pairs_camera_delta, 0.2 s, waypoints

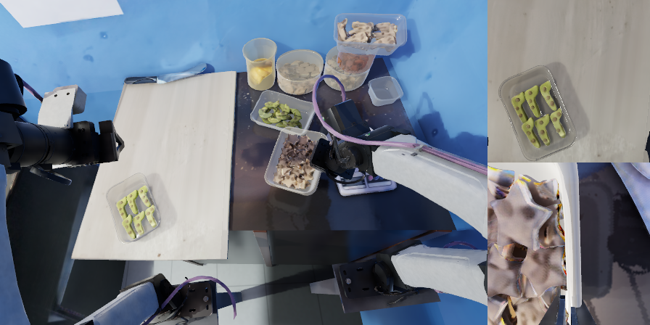R 201 2 672, -10 12 99, 92 39 4, 3. L -280 -28 481, 4 -3 100, 99 -14 -4, 90. Camera 703, -11 -44 -89

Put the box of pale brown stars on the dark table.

R: position x=-25 y=+15 z=+7 rotation rx=+1.8 ry=+1.9 rz=+1.9 grip=-3 | L: position x=+0 y=+0 z=+0
